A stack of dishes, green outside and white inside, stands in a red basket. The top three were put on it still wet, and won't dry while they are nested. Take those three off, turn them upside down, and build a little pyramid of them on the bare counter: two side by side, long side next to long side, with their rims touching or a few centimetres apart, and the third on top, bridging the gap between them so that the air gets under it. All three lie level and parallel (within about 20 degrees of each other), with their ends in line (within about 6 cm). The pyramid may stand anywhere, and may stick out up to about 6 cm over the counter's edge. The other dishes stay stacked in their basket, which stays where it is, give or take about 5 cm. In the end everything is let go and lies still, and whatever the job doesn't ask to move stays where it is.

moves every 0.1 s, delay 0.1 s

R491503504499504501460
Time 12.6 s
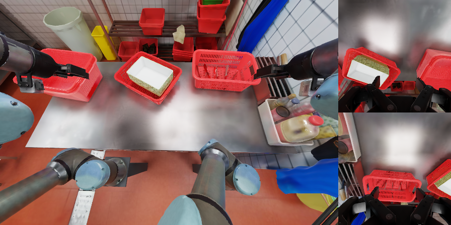C567 R596590325500587549400499502088 L405591332503588547400500505087

R481507507499508502460
R459515515497517504460
R446521520496523506465
R432526526495528507481
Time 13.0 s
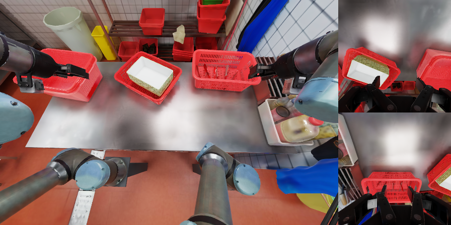C567 R584595330505589546402495519045 L405591332503588547400500505087

R430527526495528507489
R427527527495529507500
R427525528496529507500
R427525528496529507500
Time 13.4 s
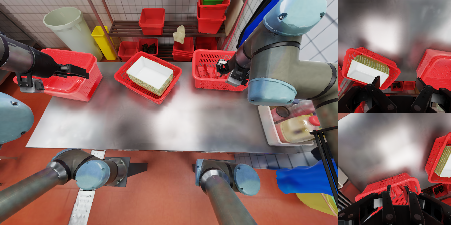C567 R558605340512592537416489554034 L405591332503588547400500505087

R427526528496528507500
R427526527495528507500
R427526527495529507500
R427526527495529507500
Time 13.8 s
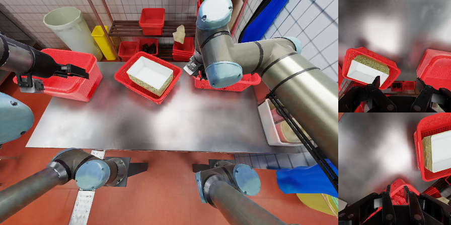C567 R532614350515595527442487580034 L405591332503588547400500505087

R427526527495529507500
R426527527495529507500
R426526527495529508500
R426527527495530508500
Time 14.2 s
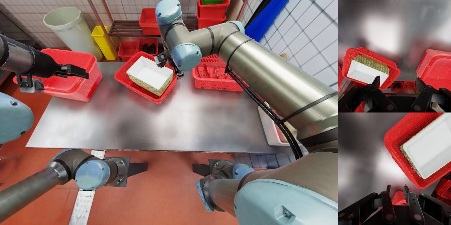C567 R506624361514598515476488596034 L405591332503588547400500505087

R426526527495530508500
R426527527495531507500
R426527527495531507500
R426527526494532508500
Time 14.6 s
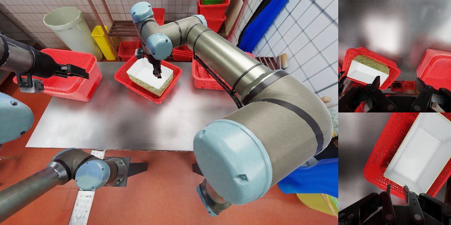C567 R479633371508600505515494599034 L405591332503588547400500505087

R426526526494532508500
R437522522495528507500
R448519519496524506500
R470511510498514504500
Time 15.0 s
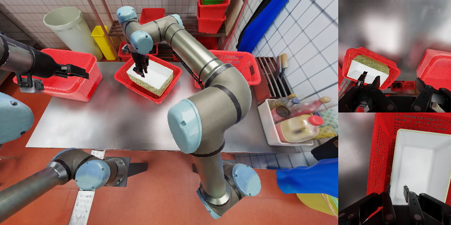C567 R456641380499600498550502587034 L405591332503588547400500505087

R484506505499507502500
R496502500
R497501501
hold
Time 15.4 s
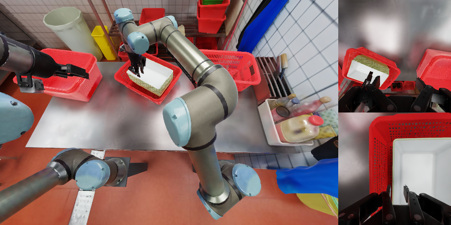C567 R452643381497600497555504584034 L405591332503588547400500505087

hold
hold
hold
R499512496
R498524492499500500500
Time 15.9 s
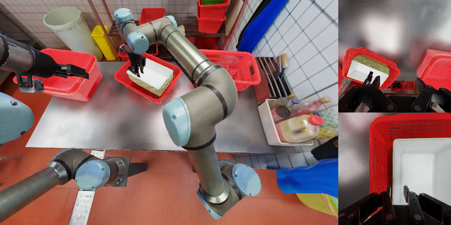C567 R452643381497600497555504584034 L405591332503588547400500505087

R499533493
R499530497
R500526500
R500525500
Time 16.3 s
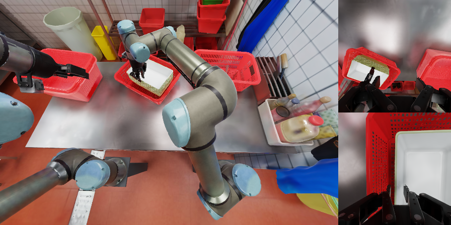C567 R452655380497600496555505583034 L405591332503588547400500505087

R500516500
R500510500
R501503500499500500466
R501501500499500500466
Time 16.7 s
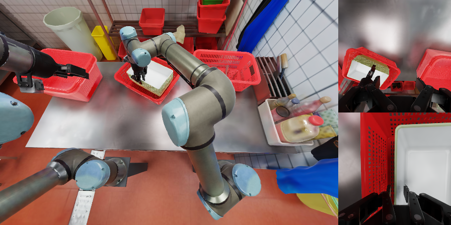C567 R451659380497600496555505583032 L405591332503588547400500505087

R501500499500500500468
R501499501500500500484
R501500500500500500486
R501499500500500499486
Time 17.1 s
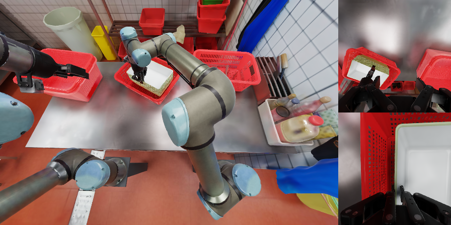C567 R451659379497600496555505583014 L405591332503588547400500505087

R501501500500500500486
hold
R500494500
R500488500
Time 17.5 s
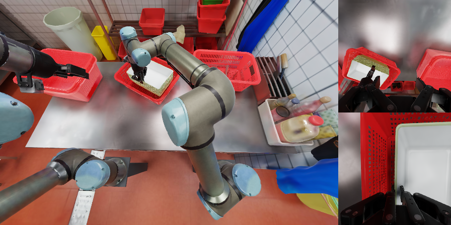C567 R451659379497600496555505583014 L405591332503588547400500505087

R500484500502500499490
R500484500504500498490
R501482501515500491490
R502481502524500485490
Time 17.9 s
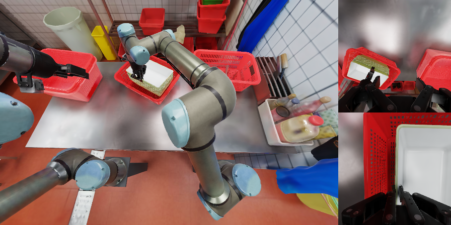C567 R452654380501600501555499584008 L405591332503588547400500505087

R502471503525500485492
R502462503518500489500
R501453501504500498500
R500450499495500503500
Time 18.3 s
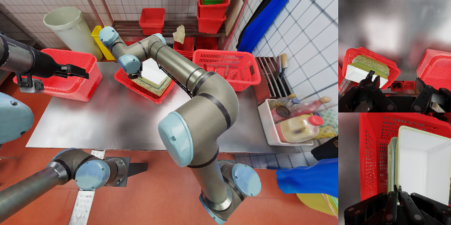C567 R452643380517596524552470580003 L405591332503588547400500505087

R499460498492500506497
R499473499494500504497
R500491499497500502497
R500493502
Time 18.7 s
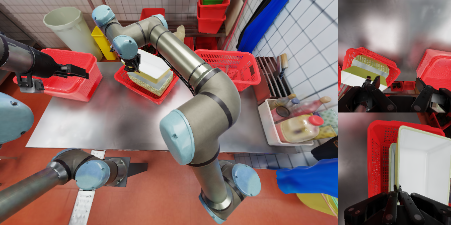C567 R451632379511598516554481582003 L405591332503588547400500505087

hold
R501498501
hold
hold
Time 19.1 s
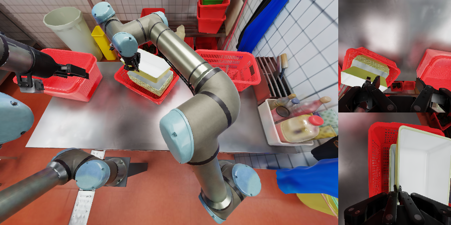C567 R451632379511598515554481582003 L405591332503588547400500505087

R501498501
R501498501
R501498501
R501498501
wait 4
R505495495498497501497
R511490490495494503497
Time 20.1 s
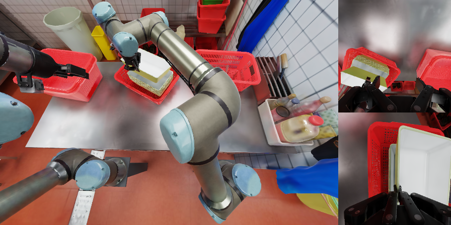C567 R452631380510598515553481583003 L405591332503588547400500505087

R526480478488486506497
R536474471483481507497
R547470463479476508497
R550472460478476507497
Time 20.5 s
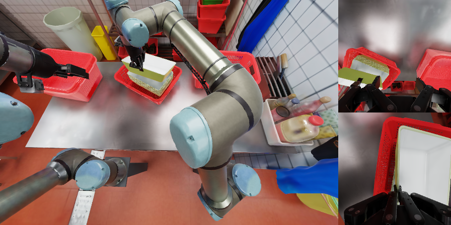C567 R463622370500600498535501594003 L405591332503588547400500505087

R555476457477475505497
R556478457476475504497
R559483456476475502497
R560484456476475501497
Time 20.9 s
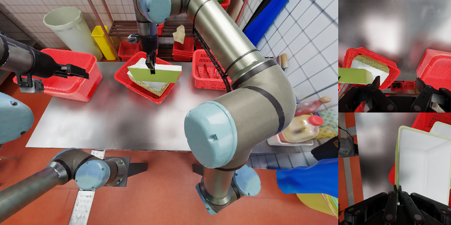C567 R484614354500595469504531595003 L405591332503588547400500505087

R562489455477475498497
R562492456477475496497
R563497457477475494497
R563500457477475492497
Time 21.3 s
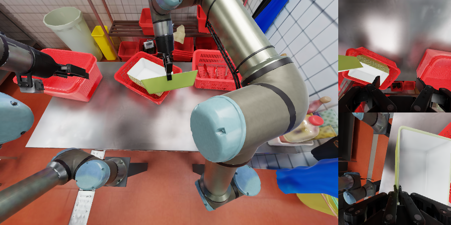C567 R506610338517582445477557579003 L405591332503588547400500505087

R563504458478475490497
R562506459479475489497
R561510461480475487497
R559512463480474486497
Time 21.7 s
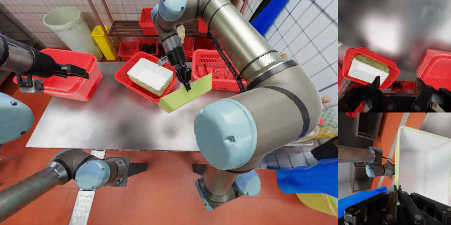C567 R529612323545561435465579551003 L405591332503588547400500505087

R557516465482474484497
R554518467483475483497
R551522470486475481497
R548525473487475480497
